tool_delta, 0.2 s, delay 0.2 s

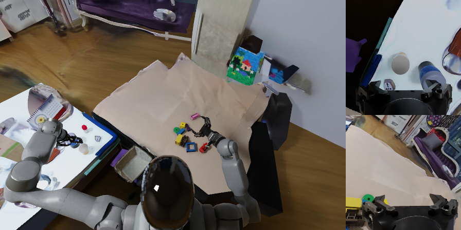R 147 1048 672, -47 39 79, 54 -58 61, 96. L -633 1144 581, -2 97 26, -99 -5 12, 95. Camera 1265, 0 82 57, 100 0 0

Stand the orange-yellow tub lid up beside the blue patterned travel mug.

done
